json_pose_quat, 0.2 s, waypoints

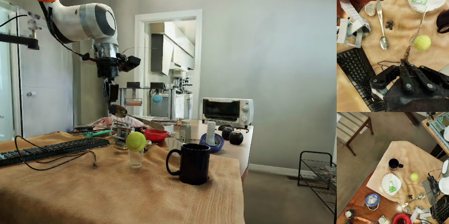R 496 263 179, 5 -14 -99, -21 -97 12, 8. Camera 168 -389 252, 67 74 -10, 74 -67 4
{"arm": {"position": [0.496, 0.263, 0.179], "rotation": [0.065, 0.992, -0.103, 0.032], "gripper": 0.008}}

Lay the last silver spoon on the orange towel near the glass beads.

{"arm": {"position": [0.488, 0.270, 0.146], "rotation": [0.090, 0.991, -0.017, 0.093], "gripper": 0.000}}
